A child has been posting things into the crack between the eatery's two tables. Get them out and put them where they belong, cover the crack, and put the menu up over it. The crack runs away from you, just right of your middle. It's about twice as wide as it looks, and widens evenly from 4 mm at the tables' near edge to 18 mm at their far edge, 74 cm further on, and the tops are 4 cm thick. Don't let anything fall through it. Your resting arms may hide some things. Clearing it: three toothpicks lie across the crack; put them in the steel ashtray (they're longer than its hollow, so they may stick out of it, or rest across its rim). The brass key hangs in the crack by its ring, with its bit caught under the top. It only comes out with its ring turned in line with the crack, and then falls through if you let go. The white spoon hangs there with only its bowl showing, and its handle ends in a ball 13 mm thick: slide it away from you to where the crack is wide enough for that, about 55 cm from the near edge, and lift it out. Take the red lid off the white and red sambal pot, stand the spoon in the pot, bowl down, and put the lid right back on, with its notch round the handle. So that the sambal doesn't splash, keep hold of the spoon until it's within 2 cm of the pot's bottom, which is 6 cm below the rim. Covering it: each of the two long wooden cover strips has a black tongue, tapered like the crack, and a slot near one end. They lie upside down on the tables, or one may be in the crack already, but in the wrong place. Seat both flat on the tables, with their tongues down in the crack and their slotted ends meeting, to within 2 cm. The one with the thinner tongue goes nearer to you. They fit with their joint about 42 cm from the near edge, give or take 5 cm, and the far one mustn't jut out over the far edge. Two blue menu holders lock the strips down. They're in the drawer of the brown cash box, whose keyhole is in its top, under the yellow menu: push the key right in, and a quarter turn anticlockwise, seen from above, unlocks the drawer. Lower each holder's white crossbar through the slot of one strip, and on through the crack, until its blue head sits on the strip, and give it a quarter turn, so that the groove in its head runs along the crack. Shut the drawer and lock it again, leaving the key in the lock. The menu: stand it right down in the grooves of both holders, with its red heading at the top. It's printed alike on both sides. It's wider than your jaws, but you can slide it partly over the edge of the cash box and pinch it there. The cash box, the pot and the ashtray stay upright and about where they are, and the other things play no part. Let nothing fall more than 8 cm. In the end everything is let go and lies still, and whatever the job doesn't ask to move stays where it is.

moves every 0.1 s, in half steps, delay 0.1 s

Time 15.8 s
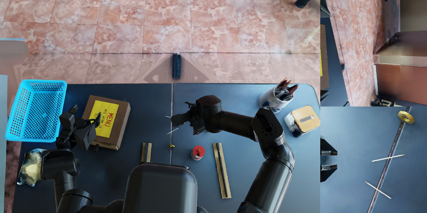C566 R532798364493599509466489593013e581691308 L417757370530528591595501469105e415750236

R432512486492484491500
R441510486495486493500
R453508490495490495500
R464506494495492497500
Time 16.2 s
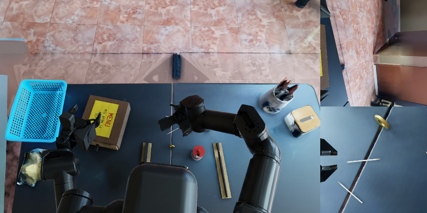C566 R520800361498600504457495590013e571692312 L417757370530528591595501469105e415750236

R471506495497494496500
R475506496497494496500
R479506496498494498500
R484504499
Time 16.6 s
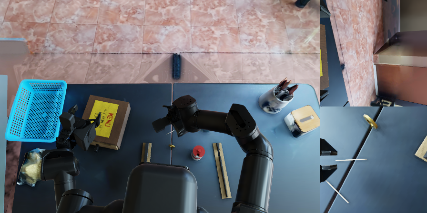C566 R515800360499600502453498588013e566693313 L417757370530528591595501469105e415750236

R487502496500496498500
R487502496
R487502498500498498500e493516497
R490502500498498498500e495520497
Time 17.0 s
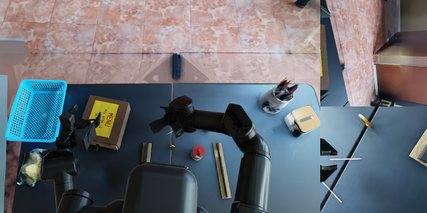C566 R513801359501600501451499587013e564694314 L417757370530528591595501469105e415750236

R486504499
R492502501
R494500499
hold
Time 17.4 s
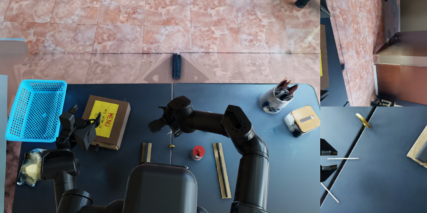C566 R512801359501600500451500587013e563696313 L417757370530528591595501469105e415750236

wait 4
R498502498
R497506496
R495508495
R495510495
R497510494
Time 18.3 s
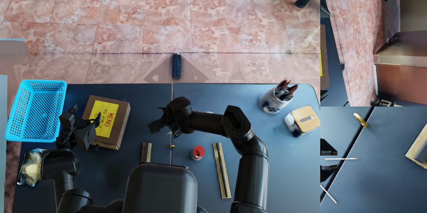C566 R511802358500600500451500587013e563697313 L417757370530528591595501469105e415750236

R499508496
R502508498e505518493
R500510498e505522493
R499514494
